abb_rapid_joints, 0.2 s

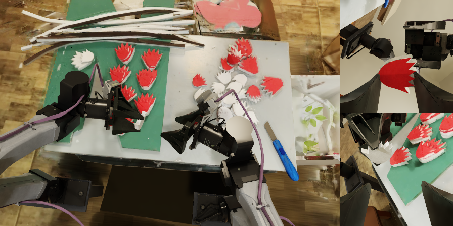R joints 18 52 21 14 -46 19, 212 -74 162, 41 89 -20, 73 -45 -50, 75. L joints -20 82 33 13 61 -88, 216 26 152, 7 -96 -29, 53 -21 82, 46. Camera 51 -84 840, 28 3 -96, 11 -99 0
T_ROB_R: MoveAbsJ [17.9,52.0,21.1,14.3,-46.0,19.1], vmax, fine, tool0;
T_ROB_R: g_MoveTo 75.2;
T_ROB_L: MoveAbsJ [-19.8,82.2,32.9,13.2,61.3,-88.1], vmax, fine, tool0;
T_ROB_L: g_MoveTo 46.0;

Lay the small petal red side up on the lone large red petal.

T_ROB_R: MoveAbsJ [8.7,48.3,27.7,-5.8,-54.0,3.9], vmax, fine, tool0;
T_ROB_R: g_MoveTo 76.0;
T_ROB_L: MoveAbsJ [-18.5,79.5,39.9,-2.5,57.9,-71.0], vmax, fine, tool0;
T_ROB_L: g_MoveTo 39.6;
